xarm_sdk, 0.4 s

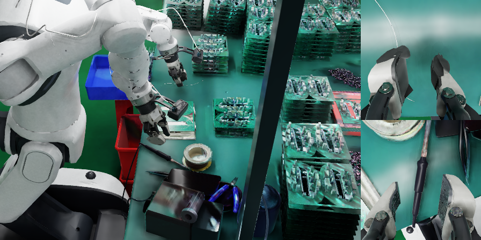R 340 -56 91, 42 -20 -89, -43 -90 0, 45. L 379 339 41, 30 -1 -95, -3 -100 0, 22. Camera 428 -1014 981, -3 76 -65, 100 4 0
right.set_servo_cartesian([339.8, -56.1, 90.6, -179.9, -27.7, -25.6])
right.set_gripper_position(316)
left.set_servo_cartesian([379.0, 339.4, 40.7, 179.7, -17.3, -1.4])
left.set_gripper_position(159)

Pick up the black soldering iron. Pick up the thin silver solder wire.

right.set_servo_cartesian([334.4, -54.0, 60.7, -180.2, -27.7, -29.6])
right.set_gripper_position(311)
left.set_servo_cartesian([379.9, 359.3, 36.6, 180.3, -17.2, -2.0])
left.set_gripper_position(157)
